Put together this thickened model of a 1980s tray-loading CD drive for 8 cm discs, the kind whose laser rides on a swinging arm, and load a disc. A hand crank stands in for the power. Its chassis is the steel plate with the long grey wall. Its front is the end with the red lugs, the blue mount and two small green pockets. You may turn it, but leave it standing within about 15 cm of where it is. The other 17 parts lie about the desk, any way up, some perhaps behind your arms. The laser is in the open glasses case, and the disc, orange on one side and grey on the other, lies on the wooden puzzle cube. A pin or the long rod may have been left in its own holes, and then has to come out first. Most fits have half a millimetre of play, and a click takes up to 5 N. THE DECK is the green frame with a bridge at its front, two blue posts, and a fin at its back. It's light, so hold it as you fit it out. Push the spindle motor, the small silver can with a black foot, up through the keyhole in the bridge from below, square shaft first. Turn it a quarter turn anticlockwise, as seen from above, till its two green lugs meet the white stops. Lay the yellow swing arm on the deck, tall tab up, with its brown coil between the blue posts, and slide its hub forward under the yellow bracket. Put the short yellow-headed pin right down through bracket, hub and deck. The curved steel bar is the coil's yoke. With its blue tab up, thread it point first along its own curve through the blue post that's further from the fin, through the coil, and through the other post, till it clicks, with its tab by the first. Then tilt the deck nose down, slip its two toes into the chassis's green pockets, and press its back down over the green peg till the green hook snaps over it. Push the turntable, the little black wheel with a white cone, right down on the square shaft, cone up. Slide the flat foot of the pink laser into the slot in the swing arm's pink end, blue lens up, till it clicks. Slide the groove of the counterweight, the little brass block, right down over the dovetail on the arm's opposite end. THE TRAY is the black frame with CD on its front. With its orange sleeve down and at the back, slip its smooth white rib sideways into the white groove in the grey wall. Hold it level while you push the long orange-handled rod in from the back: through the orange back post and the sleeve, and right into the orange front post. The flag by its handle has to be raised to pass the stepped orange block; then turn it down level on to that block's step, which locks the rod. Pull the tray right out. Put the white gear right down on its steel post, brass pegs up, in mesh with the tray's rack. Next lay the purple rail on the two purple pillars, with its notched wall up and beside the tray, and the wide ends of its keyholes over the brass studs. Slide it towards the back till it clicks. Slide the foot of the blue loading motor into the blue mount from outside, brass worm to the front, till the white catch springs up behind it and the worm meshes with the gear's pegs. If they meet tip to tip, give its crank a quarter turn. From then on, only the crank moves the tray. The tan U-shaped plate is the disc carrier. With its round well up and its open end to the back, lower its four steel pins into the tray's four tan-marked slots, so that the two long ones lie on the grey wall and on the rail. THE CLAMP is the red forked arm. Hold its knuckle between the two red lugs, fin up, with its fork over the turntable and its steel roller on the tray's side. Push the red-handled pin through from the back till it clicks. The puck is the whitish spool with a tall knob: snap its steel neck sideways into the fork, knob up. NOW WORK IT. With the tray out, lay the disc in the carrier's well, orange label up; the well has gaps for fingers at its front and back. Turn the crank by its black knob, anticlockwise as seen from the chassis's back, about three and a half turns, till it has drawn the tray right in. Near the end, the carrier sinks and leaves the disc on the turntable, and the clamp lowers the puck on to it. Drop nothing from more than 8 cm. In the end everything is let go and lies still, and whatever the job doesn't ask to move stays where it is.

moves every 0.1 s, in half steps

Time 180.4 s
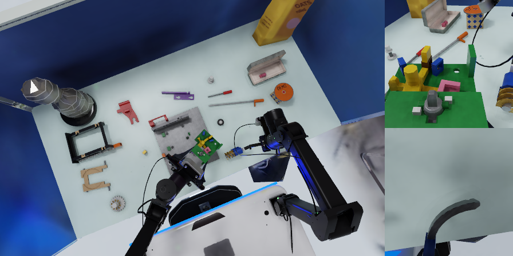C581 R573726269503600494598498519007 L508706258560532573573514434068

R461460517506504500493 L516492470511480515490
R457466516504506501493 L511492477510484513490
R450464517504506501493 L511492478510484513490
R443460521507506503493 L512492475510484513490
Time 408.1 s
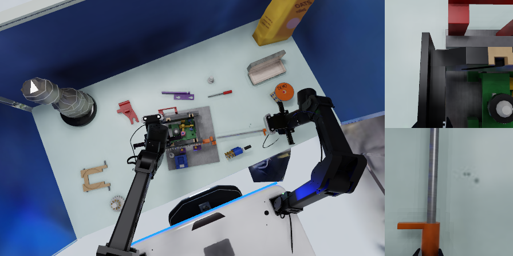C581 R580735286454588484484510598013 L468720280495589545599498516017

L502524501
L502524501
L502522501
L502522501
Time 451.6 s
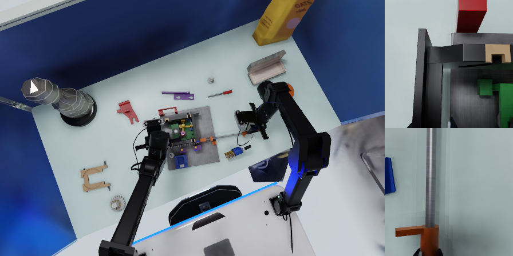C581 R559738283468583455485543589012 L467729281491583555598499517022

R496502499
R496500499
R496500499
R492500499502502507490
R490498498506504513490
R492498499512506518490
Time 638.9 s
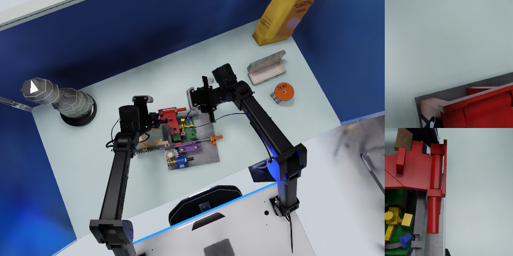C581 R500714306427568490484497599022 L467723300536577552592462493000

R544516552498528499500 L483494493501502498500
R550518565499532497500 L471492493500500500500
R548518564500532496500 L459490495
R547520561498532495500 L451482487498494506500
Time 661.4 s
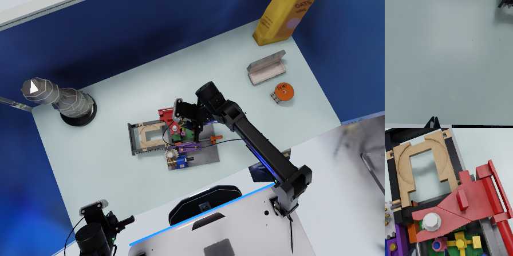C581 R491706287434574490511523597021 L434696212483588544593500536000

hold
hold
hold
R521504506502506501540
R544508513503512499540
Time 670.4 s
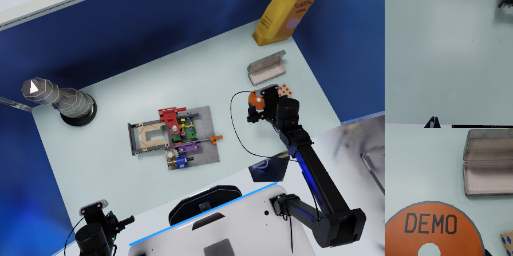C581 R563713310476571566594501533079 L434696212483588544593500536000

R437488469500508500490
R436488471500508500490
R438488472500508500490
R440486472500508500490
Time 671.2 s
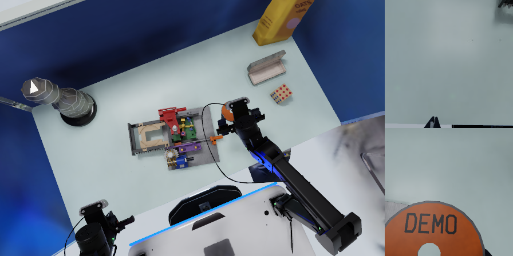C581 R536708298479571567595501530079 L434696212483588544593500536000

R439488474501510498490
R439488474501510498490
R439488474501508498490
R439488474501508498490
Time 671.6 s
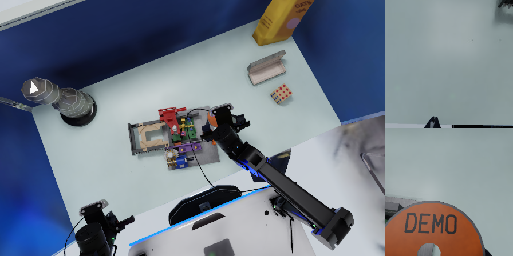C581 R523706293480571568596500527079 L434696212483588544593500536000

R442488473501508498490
R440488472501510498490
R441488475503510499490
R441488475503508499490
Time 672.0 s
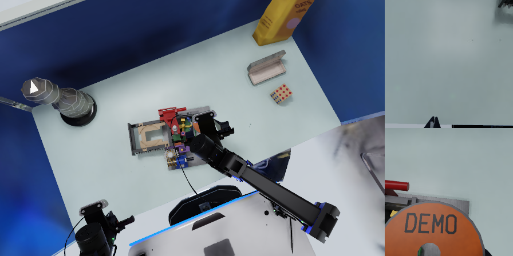C581 R509704287482571568597501525079 L434696212483588544593500536000

R441488475503508499490
R441486475503508499490
R442488473501508496490
R441488475501510496490
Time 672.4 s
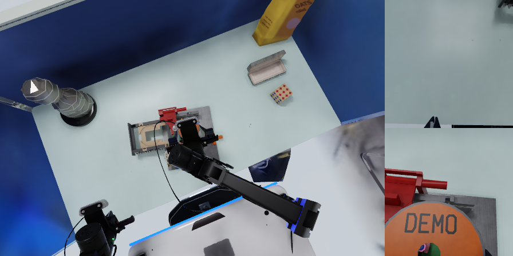C581 R495701281483571568597501523079 L434696212483588544593500536000

R442488473503510497490
R444488474503508497490
R442492477503508497490
R441496481503508497490
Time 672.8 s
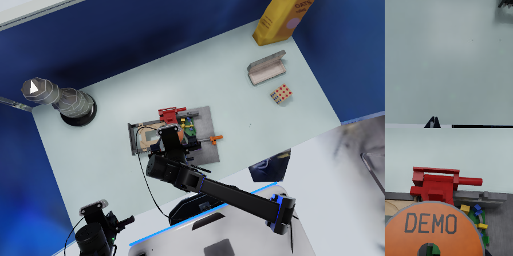C581 R482700275485571569598502520079 L434696212483588544593500536000

R451500483503508497490
R453516494504506495490
R452530507504506495490
R462534509504504495490
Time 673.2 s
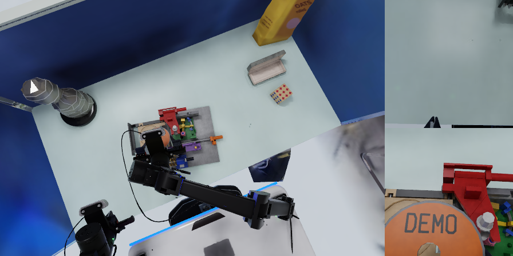C581 R470704273486571569598501519079 L434696212483588544593500536000

R470540516503504497490
R470538523
R470542523
R479534522
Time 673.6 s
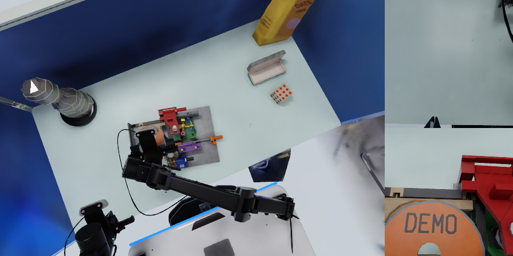C581 R464713276487572568598500518079 L434696212483588544593500536000

R484524519
R485518518
R488516515
R493512512
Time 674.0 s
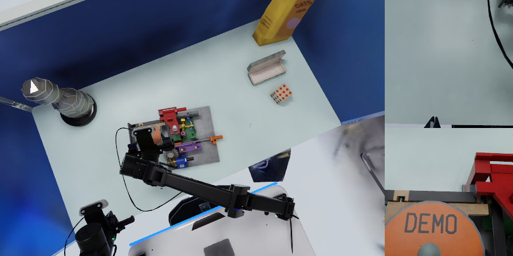C581 R461717277487572569598501517079 L434696212483588544593500536000

R495508513
R493508512
R496510511
R496510511
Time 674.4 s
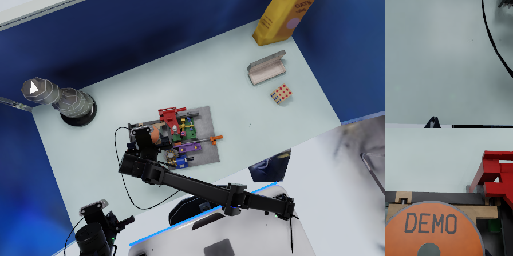C581 R459720278487571569598501517079 L434696212483588544593500536000

R496506511
R499502508
R504498506
R504496506
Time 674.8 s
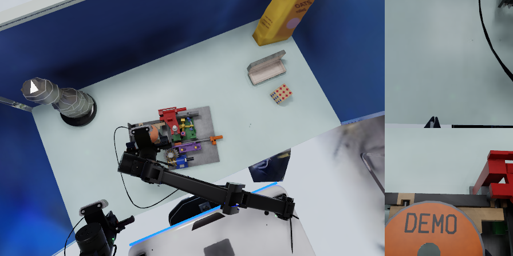C581 R458721279487571569598501517079 L434696212483588544593500536000

R504496506
R504496506
R506498507
R505498504
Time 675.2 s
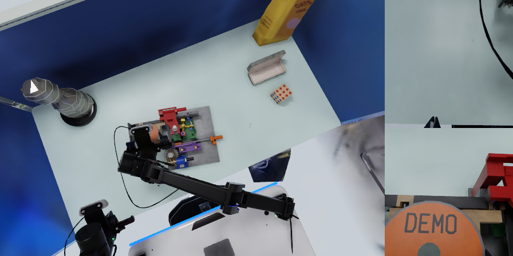C581 R459720279487571569598501517079 L434696212483588544593500536000

hold
hold
hold
hold
R501508498
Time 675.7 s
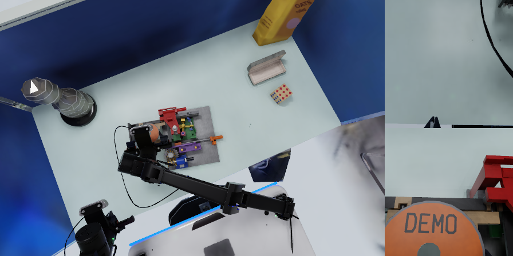C581 R459721280488570570599500517079 L434696212483588544593500536000

R501514498
R499512497497500501490
R496506499
R497508497
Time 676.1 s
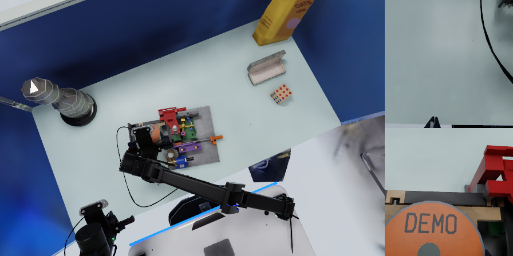C581 R460724279490571570599498517079 L434696212483588544593500536000

R497512497
R494502498
R494494498
R494494498
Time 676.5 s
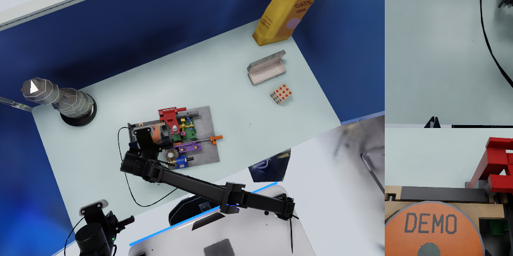C581 R460726279490571570599498517079 L434696212483588544593500536000

R496494499
R497494497
R495494496
R494494498
R496496499
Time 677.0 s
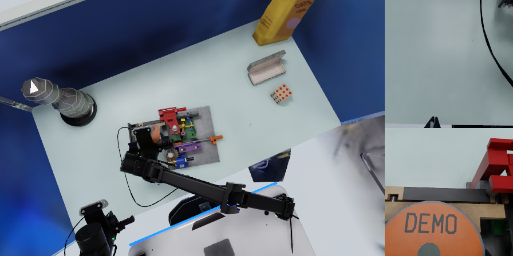C581 R460725279489571569599499517079 L434696212483588544593500536000

hold
hold
R500506500
R500512500
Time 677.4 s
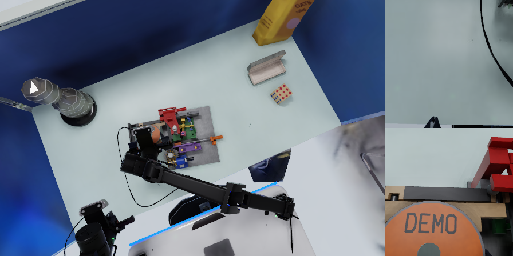C581 R460726279488571569599499517079 L434696212483588544593500536000

R498516499
R498510499
R500508500498498499490
R503510499
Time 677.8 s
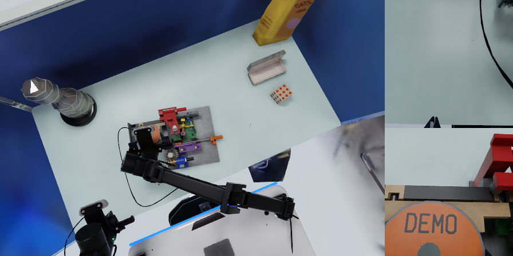C581 R459726279488571570599501517079 L434696212483588544593500536000

R501510498
R501508496
R501508496
R501510496
R501508496
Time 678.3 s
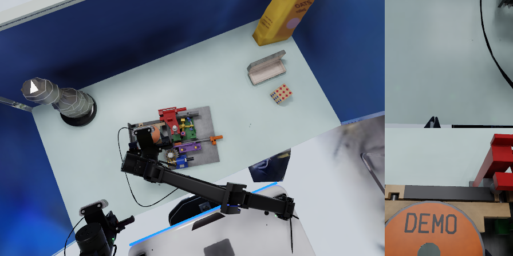C581 R459726279488571570599500517079 L434696212483588544593500536000

R501508496
R500508496
R500508496
R501506496
R501506498
R501506498
R501506498
R501506498
R501506498
R501504498
R501504498
R501504498
R501504498
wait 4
R501502496
R500500494496500499490
R501502496
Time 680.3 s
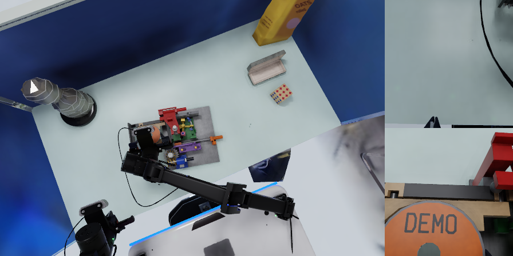C581 R459726279488572568598500518079 L434696212483588544593500536000

R501504498
R500504500
R500504500
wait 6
R499502497
R499500497
R497500497
R498500495
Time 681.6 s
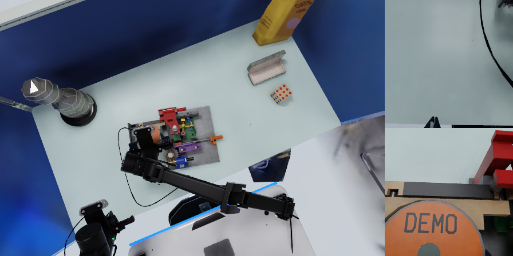C581 R459726279488572568598500518079 L434696212483588544593500536000

R498502495
R498502495
R497504497
R497504497
R497502497
R497504497
R497502497
R497502497
R497502497
R497502497
R497502497
R499502497
R497500497
R497498497
R497496497
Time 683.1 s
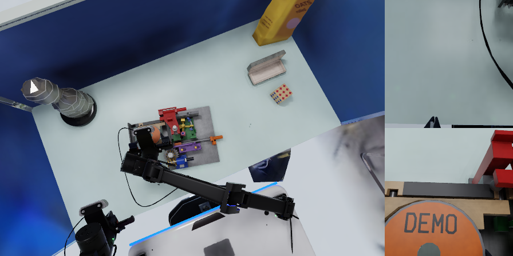C581 R459727279489572568599499517079 L434696212483588544593500536000

R497494497
R497494497
R499496497
R499496497
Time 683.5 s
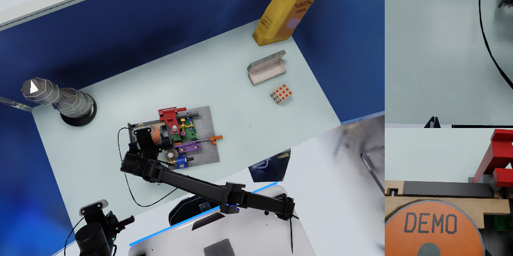C581 R459727279489572568599500517079 L434696212483588544593500536000

R498496499
R498496499
R498496499
R499496497
R499496497
R498492499
R498490499
R497486501
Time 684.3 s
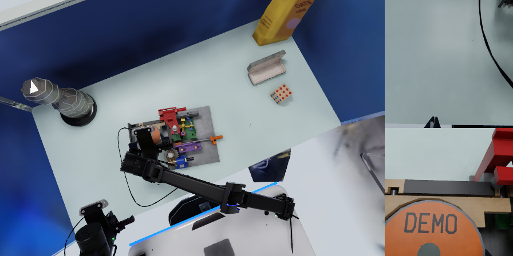C581 R459727278488573567599500517079 L434696212483588544593500536000

R499484504
R499484504
R499484504
R499484504506500500490
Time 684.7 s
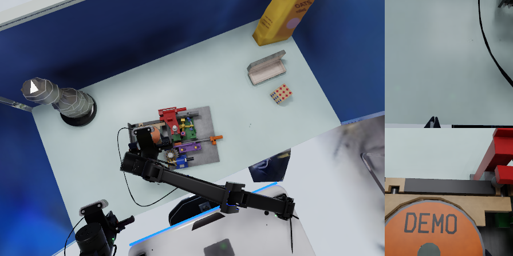C581 R459726278488574566598500517079 L434696212483588544593500536000

R498486506506500500490
R498484506506500500490
R498484506506500500490
R498486506506500502490
R500488506506500502490
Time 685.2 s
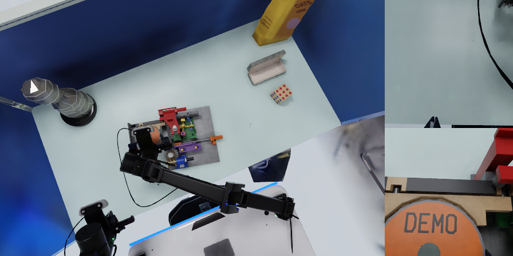C581 R459726278488574566598500518079 L434696212483588544593500536000

R500488506
R500488504
R500490504
R500490504
R500490504
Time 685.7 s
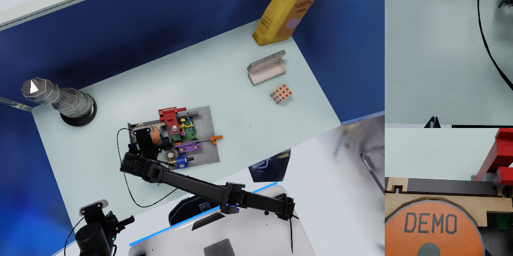C581 R459726278488574567598500519079 L434696212483588544593500536000

R502492505
R502494505
R500496504
hold
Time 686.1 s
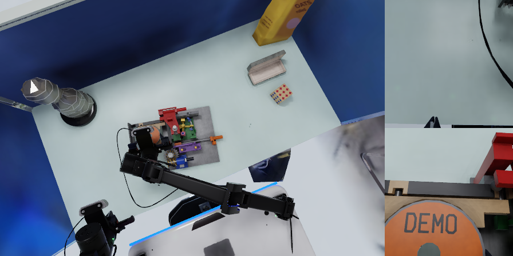C581 R459725278488573567598500518079 L434696212483588544593500536000

hold
R499502502
R500502504
R501506503
R502508501
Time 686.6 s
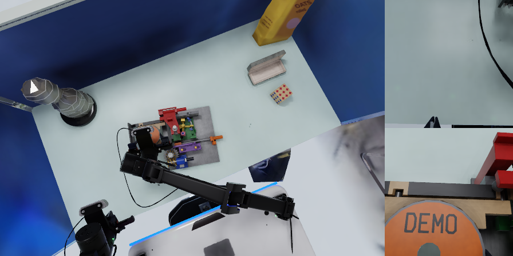C581 R459726278487573567598500518079 L434696212483588544593500536000

R502508501
R500506500
hold
hold
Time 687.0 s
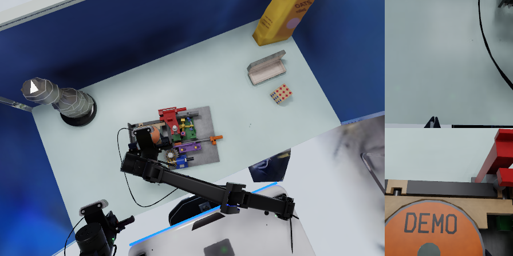C581 R459726278487573568598500518079 L434696212483588544593500536000

hold
hold
R502500501500500500514
R503500499500500500508
R502500501500500500507
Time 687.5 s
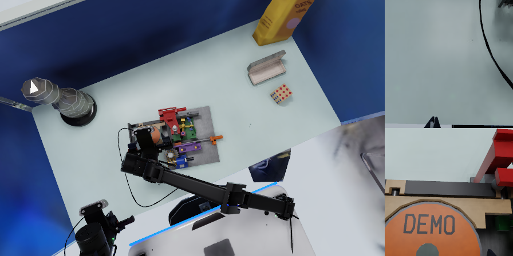C581 R459726278488572568598500518086 L434696212483588544593500536000

R500500500
hold
hold
R498492499
R499482497
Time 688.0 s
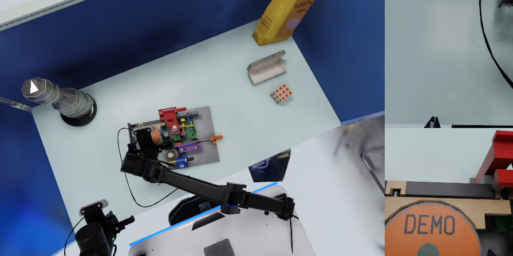C581 R459725278487572568598501518086 L434696212483588544593500536000

R500466489
R504456480
R506452472
R509454467
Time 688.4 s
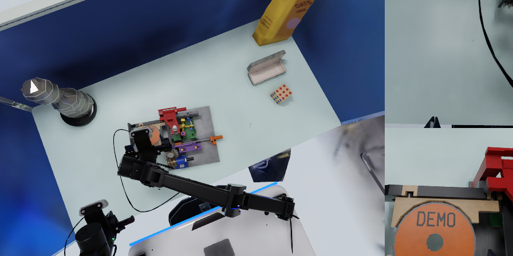C581 R459717275487573568598501519086 L434696212483588544593500536000

R508472480
R507488494
R504500500
R504500501
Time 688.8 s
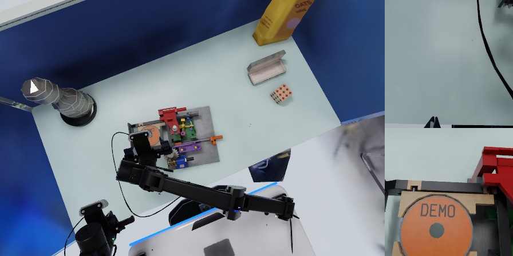C581 R459715273487573567598500519086 L434696212483588544593500536000

hold
hold
hold
hold
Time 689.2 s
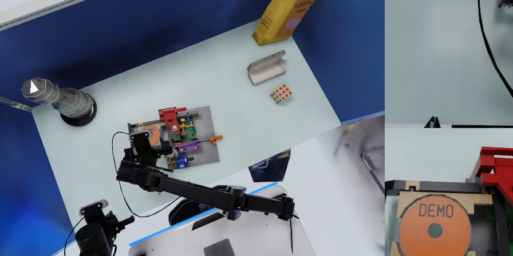C581 R460714273487573568598500518086 L434696212483588544593500536000

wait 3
R525498497498498499500 L514502508501492496526
R549494496496498499500 L529504518502484494526
R562482494495496502500 L540506524503476493519
R563480492492494503500 L539506526505470491500
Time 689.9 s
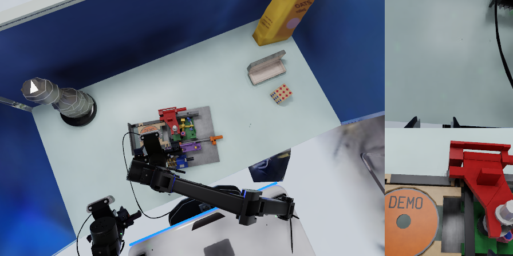C581 R471713272489574567598499518086 L440698215483589543591497542026

R565486489491494501500 L540504529507468492500
R538494491493494502500 L522500519506478496500
R540496490494494500500 L522500519506478496500
R554496489494494500500 L530500522507474494500
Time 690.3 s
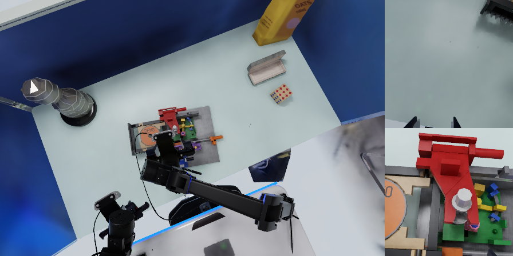C581 R481711271488576564598498520086 L447699218481589542584492554027

R569490488492492499500 L540504529507470492500
R542492493495494502500 L524502520506478496500
R540496490493494502500 L522502519506478496500
R553500486492494499500 L530502522506474496500
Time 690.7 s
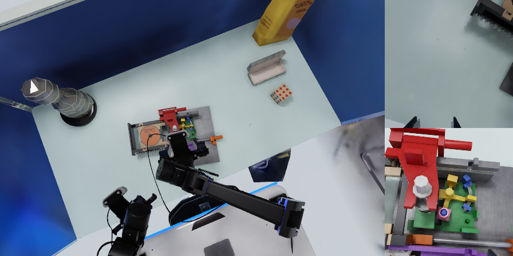C581 R492708270487577562598499522086 L453700222479589542576487564027

R570492486492492499500 L541504527505470493500
R543494493494494500500 L525500518506478496500
R540496490494494500500 L521502517506478496500
R554500487492492499500 L530502522506476496500
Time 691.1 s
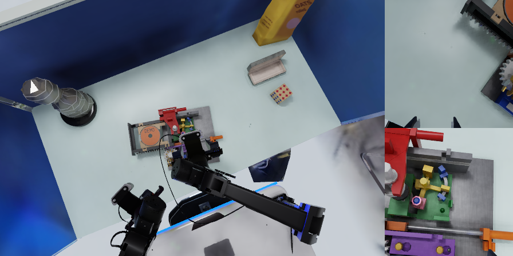C581 R504706269487579560597499524086 L460701226478588541566483573027

R570494486490492498500 L541506527505472493500
R542496491494494500500 L524502516504478495500
R541500488493492497500 L520502514503478497500
R557502486491492496500 L529502520503476497500
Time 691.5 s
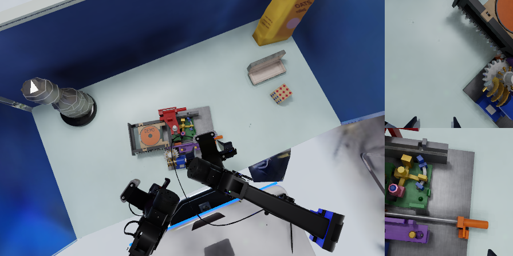C581 R515704267486581557597499526086 L467702230477589540555479581027

R572494487490492498500 L540508524504472495500
R545500490493494497500 L523504513503480497500
R542502486493492497500 L520502514505480498500
R555502485491492496500 L529502520505476498500
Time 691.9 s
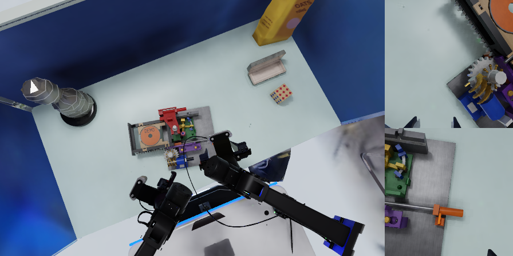C581 R524702266485582555596499527086 L473703234475589539545475586027

R572494485490492498500 L540506524504472495500
R544500487493494497500 L521504512503480497500
R544504487491492496500 L520502514503480497500
R554502487490492498500 L529502520503476497500
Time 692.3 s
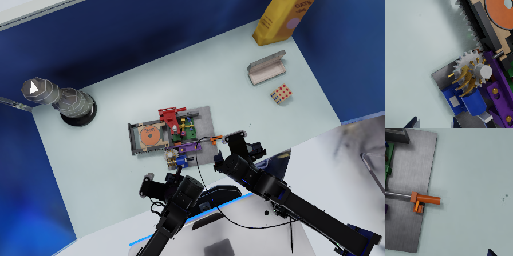C581 R537700265485584552596499528086 L481705238474589537531472591027

R570496485490492498500 L540508524504472495500
R542502486493492497500 L522504511503480499500
R542504486491490496500 L519502512504480500500
R553502486490490498500 L528502517505478498500
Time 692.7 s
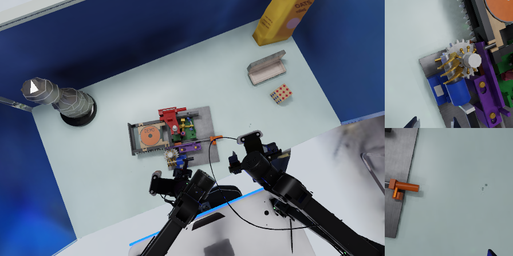C581 R548698264485585550595499530086 L487706242473590535518469593027

R569496484490490498500 L538506523504474495500
R540502486492490499500 L521504512503482499500
R533504487492490499500 L521504512501480496500
R532502489492490499500 L526502515501478496500
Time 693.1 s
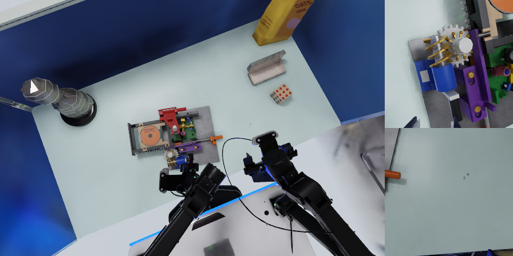C581 R559696262485587547595499531086 L494707246472590534504466594027

R537500489492492499500 L530506516503478497500
R528502489492490499500 L525506508501482498500
R509502493493492502500 L519504507501484498500
R496502494497492503500 L515502506501486498500
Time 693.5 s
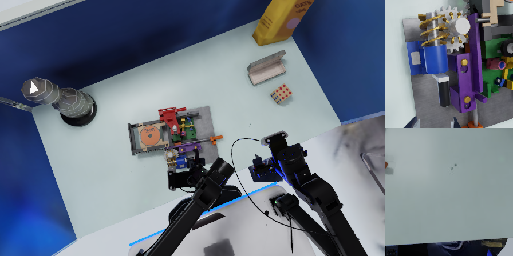C581 R565696261486588545594498533086 L500708249471590532493464593027

R491504496497494503500 L511502504500488500500
R490504498497494503500 L510502502500492500500
R490506498497496503500 L508502501500492500500
R490504498 L508500501500492500500
